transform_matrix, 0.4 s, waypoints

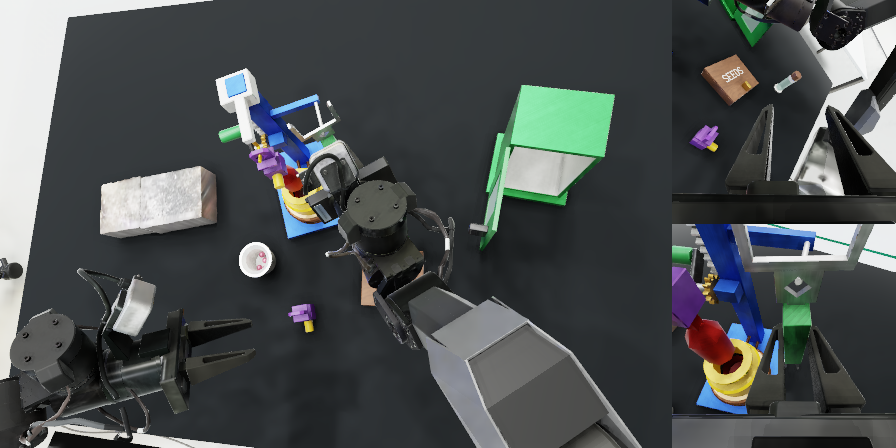R 498 -47 153, 84 44 -31, 47 -88 1, 18. L 252 31 220, 30 -90 -31, -61 -43 66, 41. Camera 302 -190 703, 17 24 -96, 5 -97 -23
right matrix: 0.272 0.468 0.840 0.498 0.153 -0.883 0.443 -0.047 0.950 0.008 -0.312 0.153; gripper: 0.018
left matrix: 0.733 -0.613 0.296 0.252 0.003 -0.432 -0.902 0.031 0.680 0.662 -0.315 0.220; gripper: 0.041

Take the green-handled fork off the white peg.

right matrix: 0.264 0.475 0.839 0.470 0.150 -0.880 0.451 -0.054 0.953 0.006 -0.304 0.161; gripper: 0.000
left matrix: 0.888 -0.427 0.172 0.244 0.124 -0.138 -0.983 0.036 0.444 0.894 -0.069 0.247; gripper: 0.040
